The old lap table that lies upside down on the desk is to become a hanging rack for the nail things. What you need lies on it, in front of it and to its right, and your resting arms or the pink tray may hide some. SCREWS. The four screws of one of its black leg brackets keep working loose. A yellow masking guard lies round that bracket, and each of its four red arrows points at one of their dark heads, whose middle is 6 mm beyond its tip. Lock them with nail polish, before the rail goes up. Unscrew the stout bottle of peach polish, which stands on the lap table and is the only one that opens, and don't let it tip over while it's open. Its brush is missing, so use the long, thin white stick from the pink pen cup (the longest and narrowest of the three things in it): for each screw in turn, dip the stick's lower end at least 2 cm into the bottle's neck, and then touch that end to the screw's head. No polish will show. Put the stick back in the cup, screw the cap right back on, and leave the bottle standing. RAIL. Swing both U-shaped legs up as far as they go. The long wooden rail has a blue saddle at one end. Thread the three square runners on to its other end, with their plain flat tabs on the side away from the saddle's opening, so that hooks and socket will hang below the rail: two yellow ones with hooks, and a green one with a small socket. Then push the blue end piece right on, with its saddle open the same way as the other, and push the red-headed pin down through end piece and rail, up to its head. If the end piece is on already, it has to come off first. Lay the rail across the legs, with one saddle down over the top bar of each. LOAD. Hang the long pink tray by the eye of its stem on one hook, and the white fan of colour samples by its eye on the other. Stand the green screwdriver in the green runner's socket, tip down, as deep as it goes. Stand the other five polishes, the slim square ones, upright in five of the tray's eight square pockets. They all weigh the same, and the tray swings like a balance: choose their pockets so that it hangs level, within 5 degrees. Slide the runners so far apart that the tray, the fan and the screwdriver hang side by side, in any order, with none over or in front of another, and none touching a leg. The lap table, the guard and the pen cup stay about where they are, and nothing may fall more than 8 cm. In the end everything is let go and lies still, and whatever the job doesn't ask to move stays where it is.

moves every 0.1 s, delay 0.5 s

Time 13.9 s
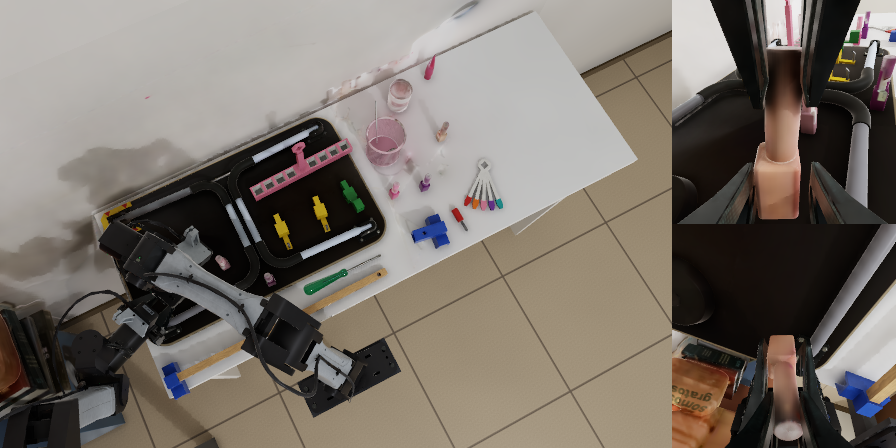C575 R414781288481598491578510438015 L413794290560518578578509438026

L501500499500500500492
L501500499500500500492
hold
hold
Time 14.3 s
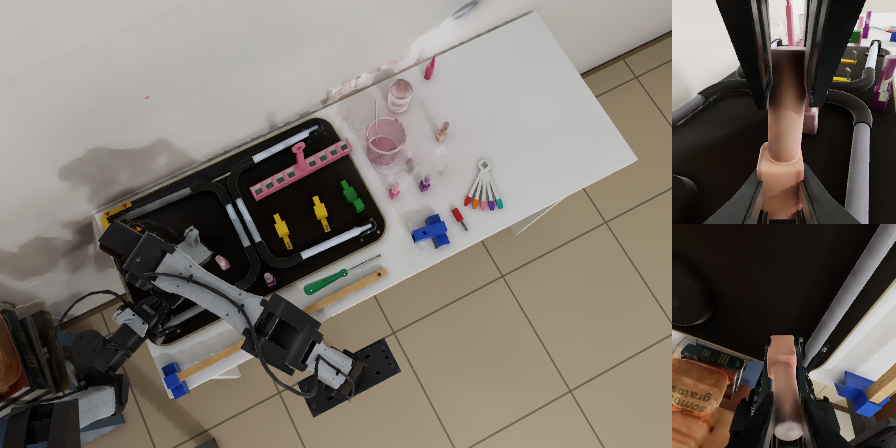C575 R414781288481598491578509438015 L413794290560518578578509438018

hold
R500500500505478502500
R499500500509455504500
R500500500513435505500
R500500500515425506500
R500501500517420506500
R500501500517418507500
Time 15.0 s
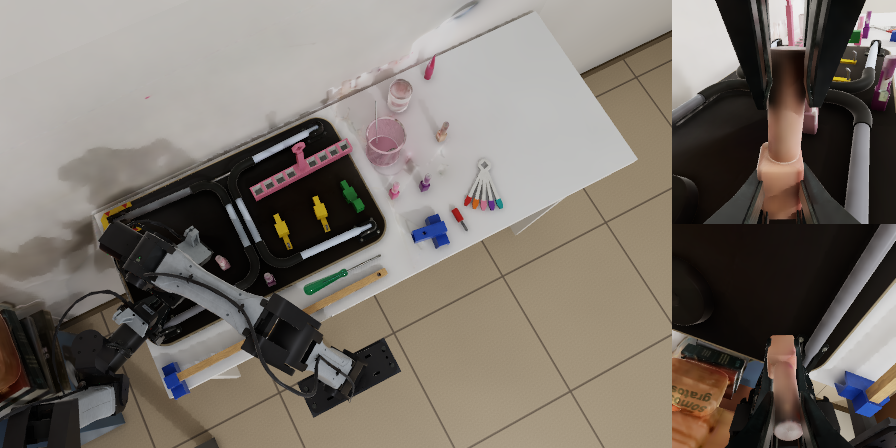C575 R414781288481598491582511444015 L413794290560518578578509438018

R500501500517417507500
R500501500517416507500
R500501500517416507500
R500501501518416507500
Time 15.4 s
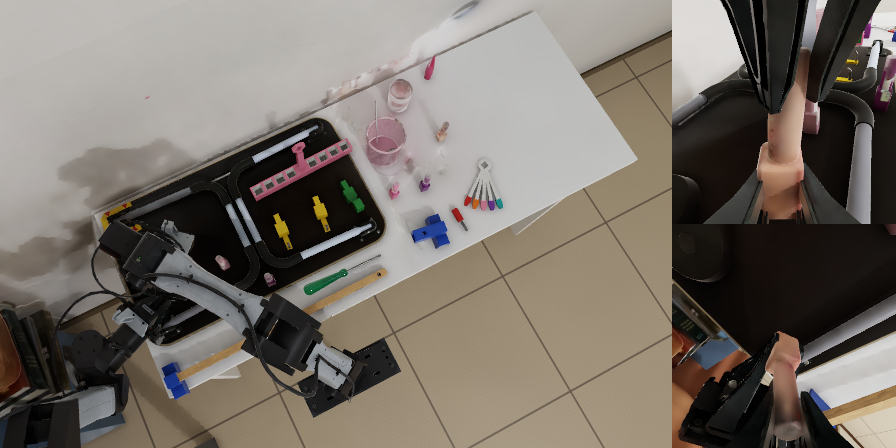C575 R414781289480598491598520500015 L412794290559518578578509438018

R499501501518416507500
R499501501518416507500 L500498501
R500495502513439505500 L500497501
R501489502508461503500 L500498501
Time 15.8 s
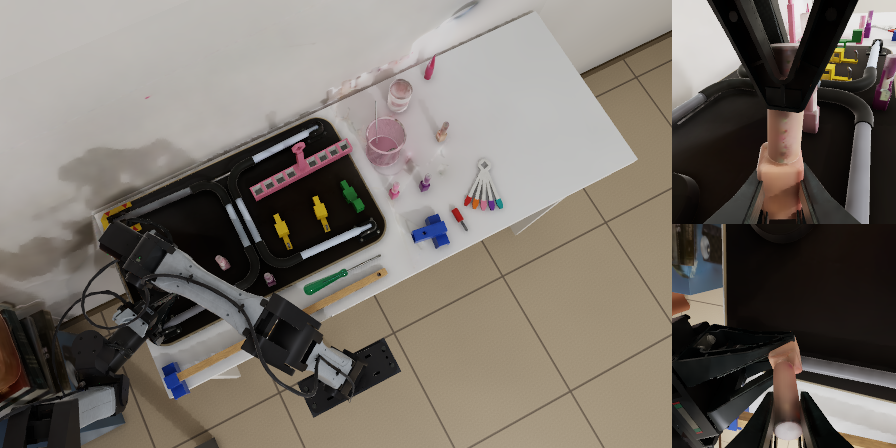C575 R414781289480598491559519579015 L412794290559519578578508439019

R501489502504480502500 L501498501
R500492502502490501500 L501498501
R500497501501495501500
R500497501500497500500
